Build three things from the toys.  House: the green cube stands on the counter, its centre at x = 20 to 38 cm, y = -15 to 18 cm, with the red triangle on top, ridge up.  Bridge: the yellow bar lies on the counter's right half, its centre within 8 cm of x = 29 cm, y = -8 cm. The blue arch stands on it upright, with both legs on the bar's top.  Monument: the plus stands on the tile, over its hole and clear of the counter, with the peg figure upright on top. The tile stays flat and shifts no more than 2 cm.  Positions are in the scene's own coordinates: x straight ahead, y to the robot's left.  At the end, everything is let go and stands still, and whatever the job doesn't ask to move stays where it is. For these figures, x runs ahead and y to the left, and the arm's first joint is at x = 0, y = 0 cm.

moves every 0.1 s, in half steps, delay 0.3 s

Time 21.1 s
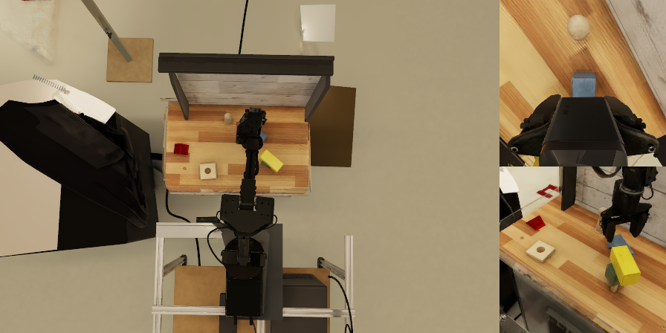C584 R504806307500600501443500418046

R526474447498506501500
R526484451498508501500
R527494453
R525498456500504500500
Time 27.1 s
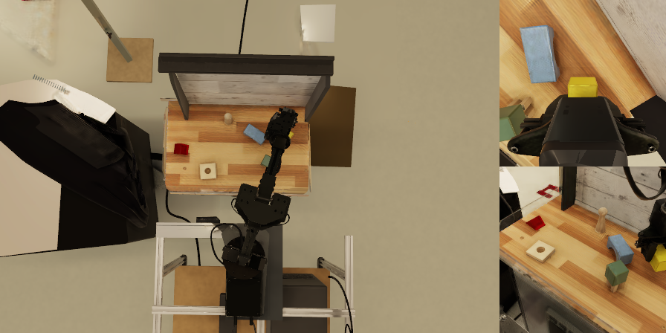C584 R522814309500600501437500423027

R507512502
R506512500
R506512498500500500490
R507508497
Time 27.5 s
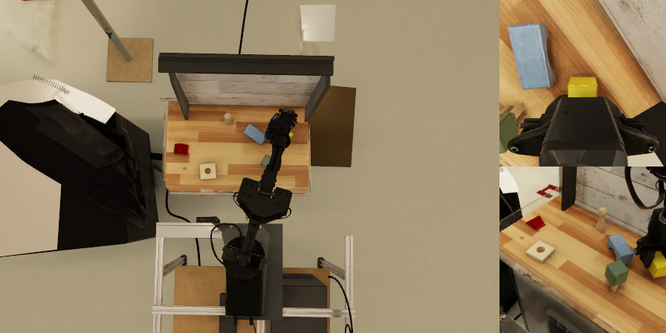C584 R523818310500600501437501423027

R506504498
R506504500
R506504500500498500518
R506500500500498500518
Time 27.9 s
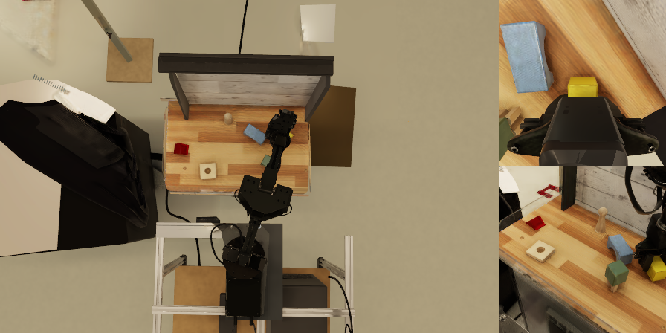C584 R523821309500600501437501423027

R506498500500500500513
R507498502
R506498500
R506496500
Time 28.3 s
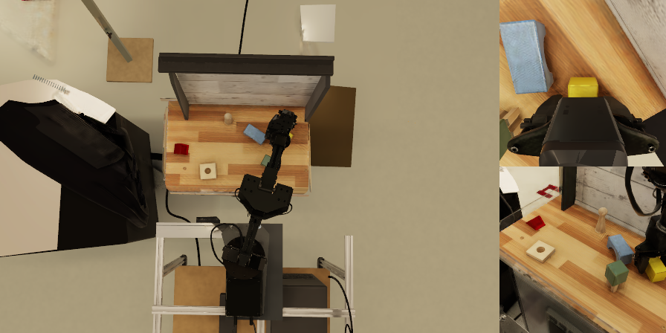C584 R523821309500600501437500422044

R504496500
R504498500
hold
hold
hold
